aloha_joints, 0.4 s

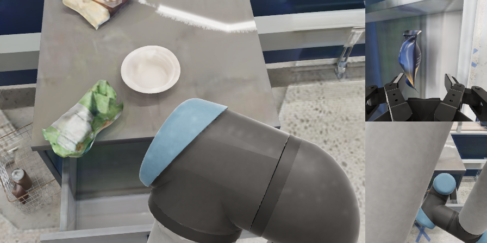R joints -214 -46 141 -210 -76 62, 484 -87 -78, 48 -2 -88, -88 3 -48, 64. Camera 118 16 929, 50 -7 -86, -13 -99 0
[-3.727, -0.799, 2.464, -3.671, -1.319, 1.074, 0.76]

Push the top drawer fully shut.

[-3.872, -0.781, 2.682, -3.779, -1.325, 0.913, 0.37]
